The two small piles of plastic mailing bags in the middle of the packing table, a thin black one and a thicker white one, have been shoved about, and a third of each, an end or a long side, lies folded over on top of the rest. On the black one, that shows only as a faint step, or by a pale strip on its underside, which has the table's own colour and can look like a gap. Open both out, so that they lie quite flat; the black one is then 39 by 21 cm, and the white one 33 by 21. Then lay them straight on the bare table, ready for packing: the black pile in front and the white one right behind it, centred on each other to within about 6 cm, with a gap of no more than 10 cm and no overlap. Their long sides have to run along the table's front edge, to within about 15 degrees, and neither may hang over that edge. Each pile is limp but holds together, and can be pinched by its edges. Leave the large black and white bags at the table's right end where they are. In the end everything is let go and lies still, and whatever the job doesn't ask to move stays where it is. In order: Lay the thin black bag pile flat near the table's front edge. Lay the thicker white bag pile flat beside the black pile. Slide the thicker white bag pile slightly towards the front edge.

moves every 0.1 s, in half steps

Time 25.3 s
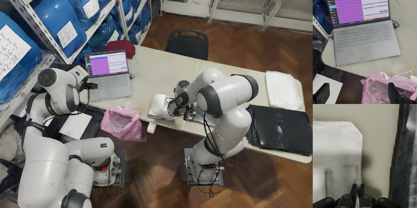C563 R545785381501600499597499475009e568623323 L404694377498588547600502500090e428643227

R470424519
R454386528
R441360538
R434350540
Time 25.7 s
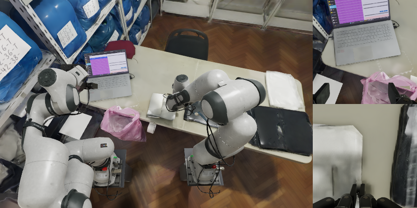C563 R541772385502600498597497476009e571620314 L404694377498588547600502500090e428643227

R431350537
R428356535
R423362536
R416370538498502506491
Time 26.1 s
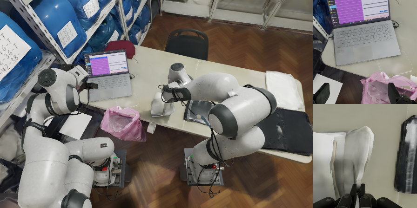C563 R533752390504600500597497476009e573617303 L404694377498588547600502500090e428643227

R408374537498502506491
R395388538498502506491
R381398540498502506491
R390422534495502507491
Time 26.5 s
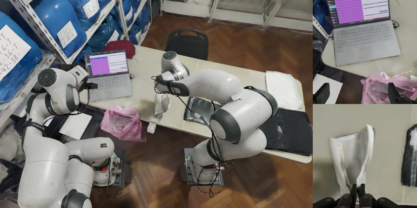C563 R522736395504600501597497475009e573617300 L404694377498588547600502500090e428643227

R404446529495502507491
R423468525494502506491
R435482521494500506491
R443486517494500506491
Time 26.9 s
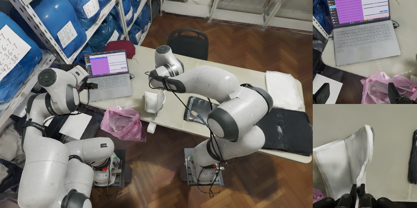C563 R515731397504600501597497475009e571617303 L404694377498588547600502500090e428643227

R446488514494500506491
R447486513494500506491
R447484511495500507491
R447484511495500507491
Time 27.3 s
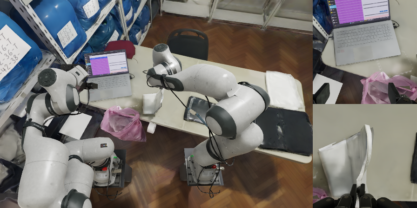C563 R512730399504600501597497475009e570617305 L404694377498588547600502500090e428643227

R450484509495500507491
R457486508495500507491
R462490505496500505491
R464492504496500505491
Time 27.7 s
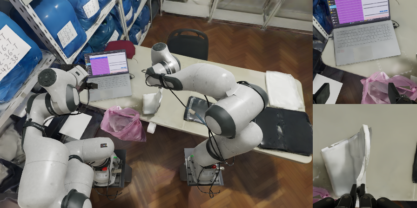C563 R510729399503600501597497475009e570618305 L404694377498588547600502500090e428643227

R466492505496500505491
R467492503496500505491
R471494504496500505491
R480496503
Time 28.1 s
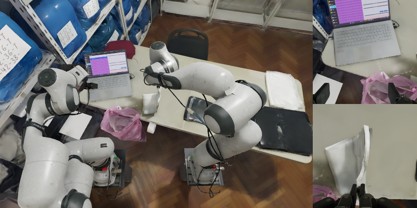C563 R507728400502600500597498475009e569618307 L404694377498588547600502500090e428643227

R489498502
hold
hold
R503500497
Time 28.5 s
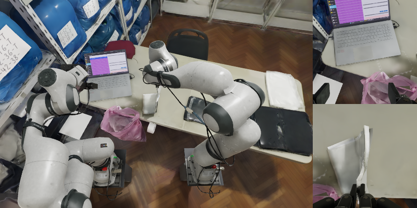C563 R505728400501600499597499474009e568618308 L404694377498588547600502500090e428643227

R503500497
R503500497
R503500497
R503500497
R503500497
R503500497
R503500497
R503500497
R503500497
R503500497
R503500497
R503500497
hold
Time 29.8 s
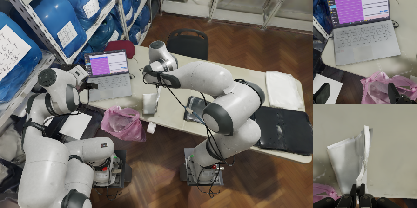C563 R506728400501600499597498475009e568618308 L404694377498588547600502500090e428643227

hold
hold
hold
hold
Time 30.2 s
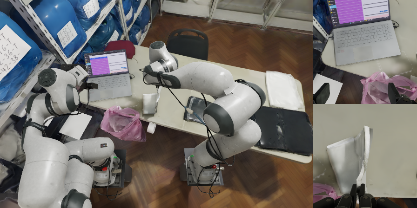C563 R506728399501600499597498475009e569618307 L404694377498588547600502500090e428643227

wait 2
R509500510
R519500518
R550502537
R578504556
R607506575
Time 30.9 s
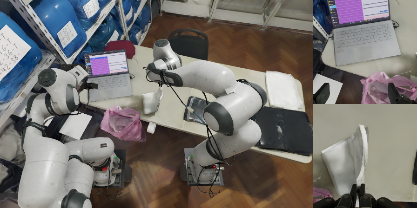C563 R513728404501600499597499475009e570618308 L404694377498588547600502500090e428643227

R624508587
R629510596
R628512599
R623512606502500501491
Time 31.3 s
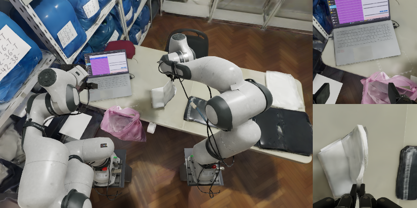C563 R534728415501600499597499474009e573618310 L404694377498588547600502500090e428643227

R621514612
R620514616
R619516618
R620518620
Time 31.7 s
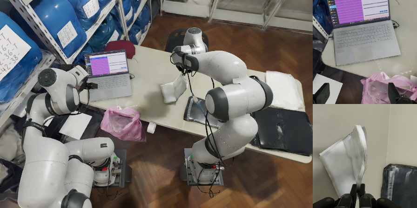C563 R555729428500600500597500474009e575620317 L404694377498588547600502500090e428643227

R621518618
R624518615
R626518610497500501491
R631516584
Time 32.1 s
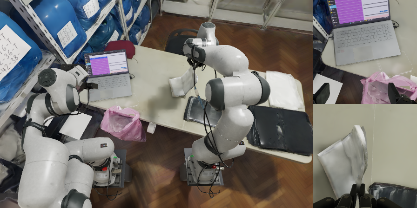C563 R575730442499600501597501474009e577624327 L404694377498588547600502500090e428643227

R637516562
R643514528
R645512504
R646512485
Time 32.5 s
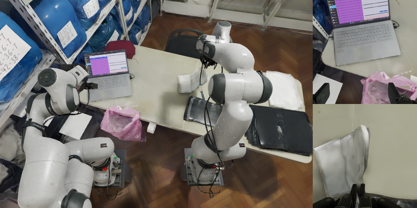C563 R597731445499600501596501474009e582626331 L404694377498588547600502500090e428643227

R647514475
R641534468
R634554466
R624582468
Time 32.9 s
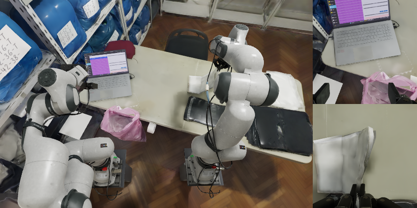C563 R619734438499600500596501474009e587626331 L404694377498588547600502500090e428643227

R618604475
R614618478
R616626478
R618626479
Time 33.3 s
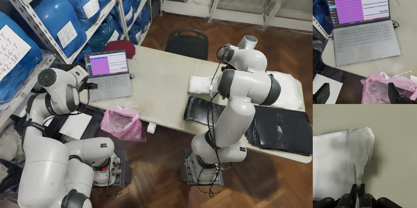C563 R637749433498600500596502474009e592630335 L404694377498588547600502500090e428643227

R620626480
R615626482
R612626483
R592622493
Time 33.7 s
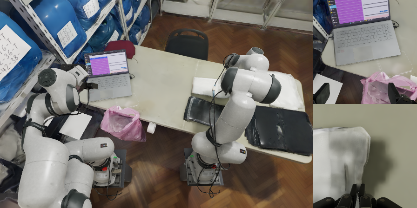C563 R653765427498600500596502473009e599636342 L404694377498588547600502500090e428643227

R571620502
R551608512
R536596517
R527574520
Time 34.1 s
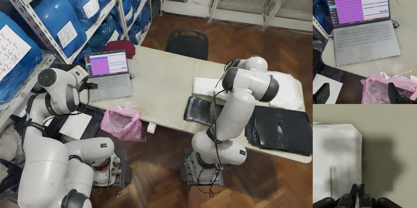C563 R660779425498600499596501473009e604643347 L404694377498588547600502500090e428643227

R522558521
R518540519503498499526
R517528519503498499526
R515524518503498499524
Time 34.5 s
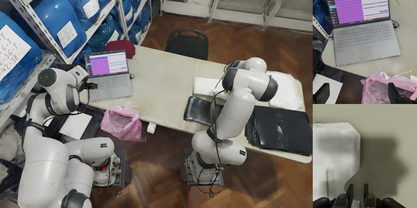C563 R661782425499600500597501474025e605645349 L404694377498588547600502500090e428643227

R511522517501500498515
R507524515501500498505
R505524515
R506524513
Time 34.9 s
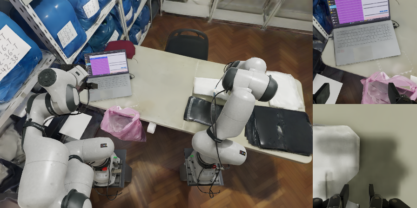C563 R661783426499600500597501474035e605646349 L404694377498588547600502500090e428643227

R505518508
R505510504
R504508501
R501508498
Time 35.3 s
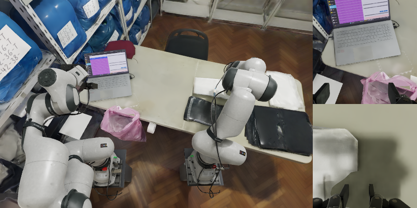C563 R662784427499600500597501474035e606647350 L404694377498588547600502500090e428643227

R501508498
R499508497
R499508497
R499508497
R499506497
R499506497
R499508497
R499506497
R499506497
R499496497
R499484497
R499452497
R498418495
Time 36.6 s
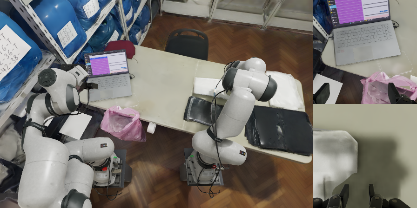C563 R663783429500600501597501474035e606646350 L404694377498588547600502500090e428643227

R477378481497500501505
R456344463496500501505
R426324441496500501514
R399320421494500500509
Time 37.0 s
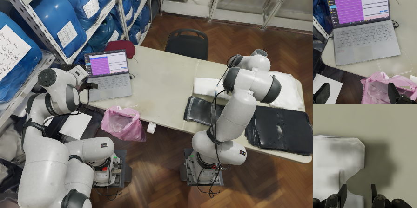C563 R659765430499600502597501475045e602638343 L404694377498588547600502500090e428643227

R382326404494502500517
R374332395494502500509
R376336389494502500516
R379340388496502501509
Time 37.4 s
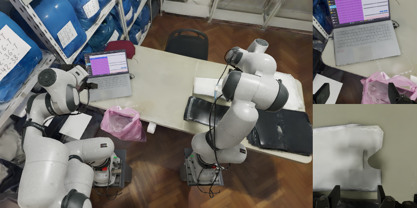C563 R644741423499600501597501475064e593625326 L404694377498588547600502500090e428643227

R381344389496502499515
R383346389496502499508
R388358393496502499513
R394366400496500499507
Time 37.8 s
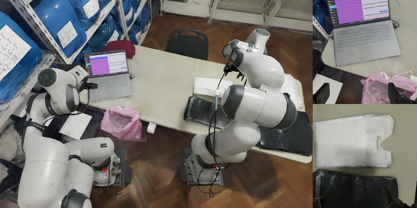C563 R628718414499600501597502475078e587618306 L404694377498588547600502500090e428643227

R412390409496500499512
R427410418497502497506
R451442431497502497506
R466464441
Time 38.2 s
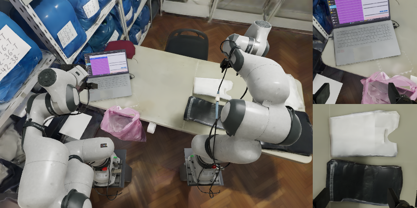C563 R618703408498600502597502475088e583616294 L404694377498588547600502500090e428643227

R480486450494502498500
R488498457494502498500
R491502461494502498500
R492502463494502498500
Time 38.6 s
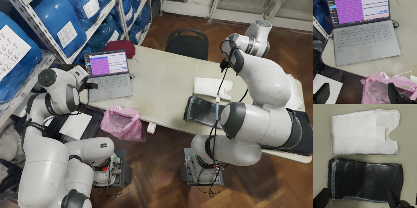C563 R617702406498600502597502475089e583616291 L404694377498588547600502500090e428643227

R492502463494500498500
R492502463495500496500
R494500470
R496498477
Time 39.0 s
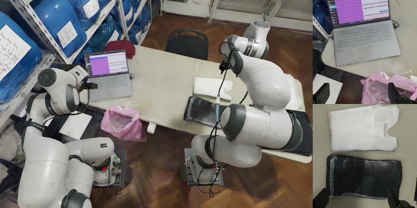C563 R616702403500600500597500475089e583616290 L404694377498588547600502500090e428643227

R498496487
R500498494
hold
R501502503
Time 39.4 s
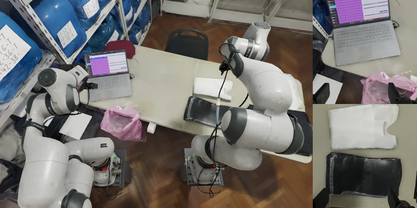C563 R615702401500600500597500475089e583616287 L404694377498588547600502500090e428643227

R502502505
R502502505
R502502505
R502502505
R502502505
R502502505
R502502505
R502500505
R502498505
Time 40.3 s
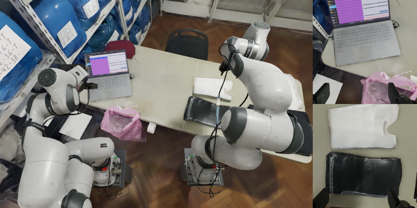C563 R615702401500600500597500475089e583616287 L404694377498588547600502500090e428643227

R502498505
R502496505
R502496505
R502498505
R501498504
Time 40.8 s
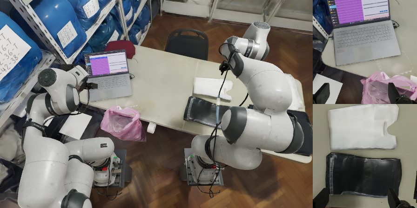C563 R616702402500600500597500475089e583616288 L404694377498588547600502500090e428643227

hold
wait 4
R507510505
R515520512
R537548528500500500493
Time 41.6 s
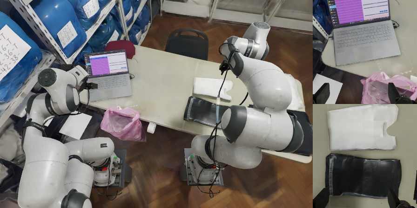C563 R617703403500600500597500474088e583616290 L404694377498588547600502500090e428643227

R556574544500500500493
R578604560499498502488
R593622572499498502494
R600632581499498502489
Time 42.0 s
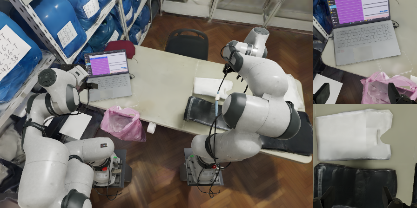C563 R628717410502600501597499474075e586617302 L404694377498588547600502500090e428643227

R600634587499500504494
R601634590501500504487
R601632592501500504493
R603632592502498505487
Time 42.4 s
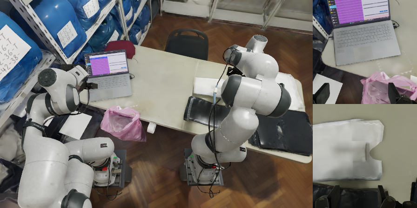C563 R643737422502600500596498474061e591624323 L404694377498588547600502500090e428643227

R602632594502498505493
R601632592502500505488
R599632591502500505493
R580628578504500506495
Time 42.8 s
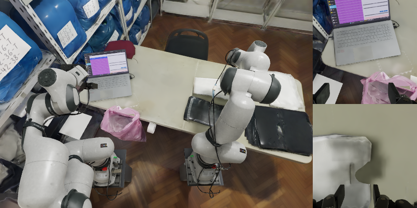C563 R657757432502600499596497474048e598636342 L404694377498588547600502500090e428643227

R563624567504500506500
R541606551504500506500
R527588542506500506500
R516560533506500506500
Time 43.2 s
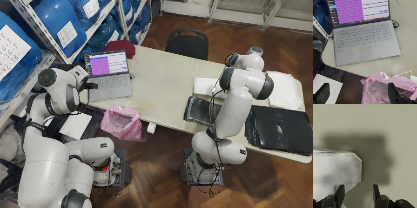C563 R664774438503600498597497474048e604649352 L404694377498588547600502500090e428643227

R510538525506500506500
R506516519506500506500
R503502514508500507500
R502498511508502507500
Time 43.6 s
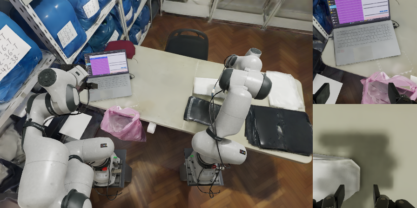C563 R665778440503600498597497475048e605652355 L404694377498588547600502500090e428643227

R501496509508502507500
R500498506506502506500
R498498506506502506500
R499498504504500506500
